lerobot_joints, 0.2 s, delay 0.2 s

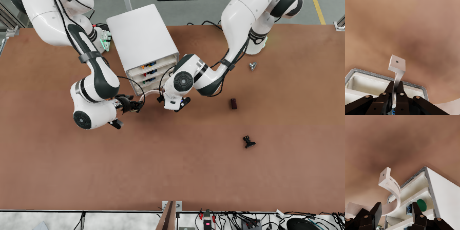R joints 17 31 7 -90 27 95 47, 478 -171 193, -53 31 -79, -51 -86 0, 54. L joints -35 37 -14 -85 -16 118 -79, 435 -30 160, -28 -25 -93, 67 -74 -1, 8. Camera 859 32 1049, -33 -2 -94, 0 100 -2
{"right_j1.pos": 17.5, "right_j2.pos": 31.0, "right_j3.pos": 7.1, "right_j4.pos": -89.7, "right_j5.pos": 27.4, "right_j6.pos": 95.2, "right_j7.pos": 46.6, "right_grip.pos": 60, "left_j1.pos": -35.3, "left_j2.pos": 37.5, "left_j3.pos": -13.5, "left_j4.pos": -84.8, "left_j5.pos": -16.2, "left_j6.pos": 118.0, "left_j7.pos": -79.5, "left_grip.pos": 9}

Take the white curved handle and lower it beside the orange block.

{"right_j1.pos": 18.5, "right_j2.pos": 30.8, "right_j3.pos": 7.6, "right_j4.pos": -94.0, "right_j5.pos": 28.1, "right_j6.pos": 99.1, "right_j7.pos": 45.1, "right_grip.pos": 60, "left_j1.pos": -35.3, "left_j2.pos": 37.5, "left_j3.pos": -13.5, "left_j4.pos": -84.8, "left_j5.pos": -16.2, "left_j6.pos": 118.0, "left_j7.pos": -79.5, "left_grip.pos": 0}
